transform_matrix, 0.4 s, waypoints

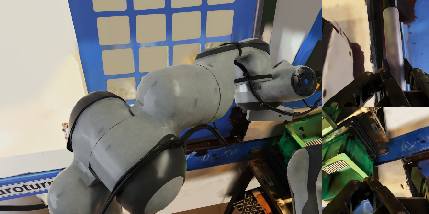R 308 -281 382, 47 0 -88, 0 100 1, 53. L 579 -126 393, 69 14 -71, -20 98 0, 24. Camera -122 53 966, 69 15 -71, 21 -98 0
right matrix: -0.881 0.003 0.473 0.308 0.005 1.000 0.004 -0.281 -0.473 0.006 -0.881 0.382; gripper: 0.053
left matrix: -0.694 -0.202 0.691 0.579 -0.143 0.979 0.142 -0.126 -0.706 0.000 -0.709 0.393; gripper: 0.024

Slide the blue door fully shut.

right matrix: -0.879 -0.003 0.476 0.307 -0.003 1.000 0.002 -0.280 -0.476 0.000 -0.879 0.381; gripper: 0.052
left matrix: -0.708 -0.189 0.680 0.563 -0.138 0.982 0.130 -0.120 -0.693 -0.002 -0.721 0.408; gripper: 0.054
